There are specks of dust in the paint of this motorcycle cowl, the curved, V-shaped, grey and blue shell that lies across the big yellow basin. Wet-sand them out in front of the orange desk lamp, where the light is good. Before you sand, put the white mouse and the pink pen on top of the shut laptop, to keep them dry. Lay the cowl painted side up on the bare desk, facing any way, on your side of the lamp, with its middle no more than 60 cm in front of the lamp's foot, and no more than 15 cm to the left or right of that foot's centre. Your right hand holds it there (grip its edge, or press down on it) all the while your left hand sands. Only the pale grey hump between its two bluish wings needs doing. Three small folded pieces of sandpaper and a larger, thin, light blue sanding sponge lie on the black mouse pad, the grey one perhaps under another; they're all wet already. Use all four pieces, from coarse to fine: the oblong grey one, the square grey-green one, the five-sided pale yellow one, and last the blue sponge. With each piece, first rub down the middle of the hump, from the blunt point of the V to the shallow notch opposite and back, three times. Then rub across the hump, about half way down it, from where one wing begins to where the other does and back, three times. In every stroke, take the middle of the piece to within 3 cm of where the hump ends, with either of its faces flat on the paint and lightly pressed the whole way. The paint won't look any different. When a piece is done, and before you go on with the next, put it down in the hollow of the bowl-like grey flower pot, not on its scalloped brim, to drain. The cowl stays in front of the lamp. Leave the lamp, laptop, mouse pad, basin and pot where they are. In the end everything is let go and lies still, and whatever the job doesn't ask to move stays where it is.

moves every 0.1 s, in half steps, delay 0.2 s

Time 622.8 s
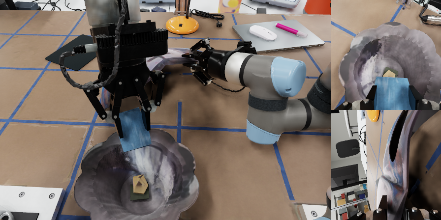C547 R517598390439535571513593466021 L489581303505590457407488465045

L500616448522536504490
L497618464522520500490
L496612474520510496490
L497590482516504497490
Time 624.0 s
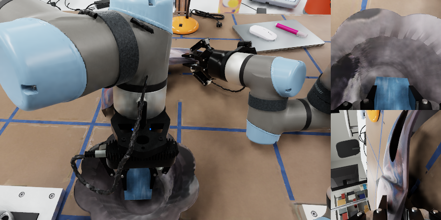C547 R517598390439535571513593466021 L490605292491596474401488490044

hold
hold
hold
R498500500500500500540 L500498500500502500520
R498500500500500500540 L500498500500500500520
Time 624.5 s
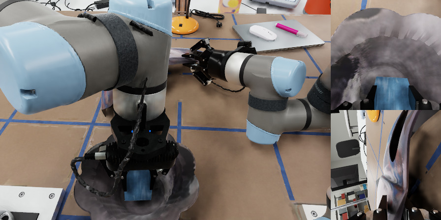C547 R517598390439535571513593466021 L489606291491596474401488490044

R498500500500500500540 L500498500500500500520
R498500500500500500540 L500498502500500500520
R500500498500500500533 L500500502500500500517
R500498500500500500518
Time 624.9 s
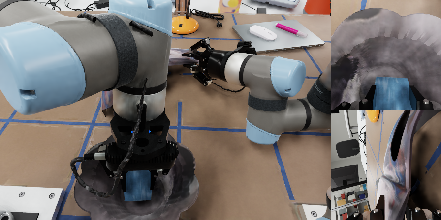C547 R517599390439535571513593466035 L489606291491596474401488490054

hold
hold
hold
hold
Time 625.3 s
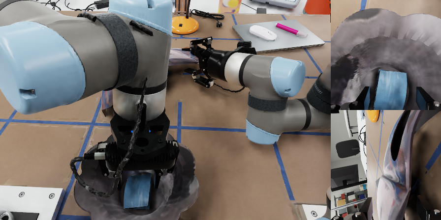C547 R517599390439535571513593466061 L489605291491596474401488490064

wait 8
R505498494 L500492500498500502500
R511494485 L500484500
R531484463 L502462504492500503500
R549472444 L503440508488500503500
R562446429 L505406512482502505500
R569422418 L507378515476502506500
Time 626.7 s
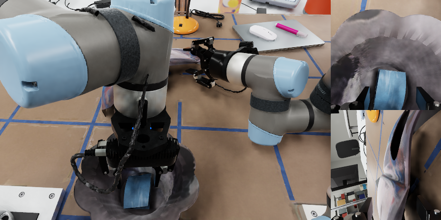C547 R519598388439535571513593465061 L489604292490596473401487490064

R562394427 L507366515476502506500
R551372438 L505360514478500506500
R538378453 L503378510484500505500
R529388463 L502394506490500503500
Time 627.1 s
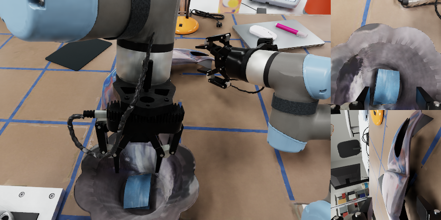C547 R526589379439535571513593466061 L490591293487593465402484492064

R518422474 L502426504
R511450483 L502452502
R505474492 L502474502
R504488496 L500486500
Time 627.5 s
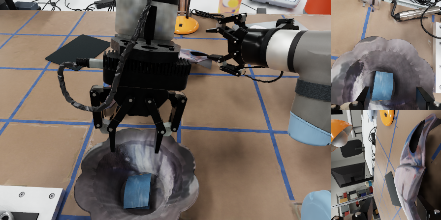C547 R530576375439535571513593466061 L490578294486591460402481493064

R502494498 L500494500
hold
hold
hold
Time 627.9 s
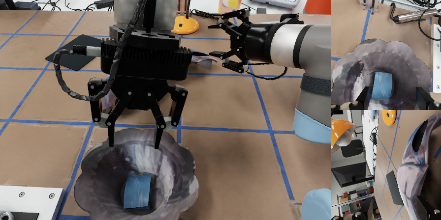C547 R531573374439535571513593466061 L490576295486591460402481493064

hold
hold
hold
hold
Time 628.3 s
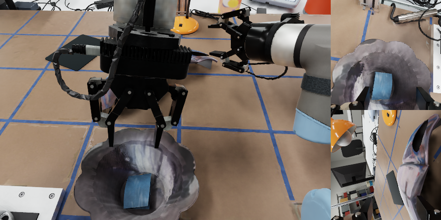C547 R531573374439535571513593466061 L490576295486591460402482493064

hold
hold
hold
hold
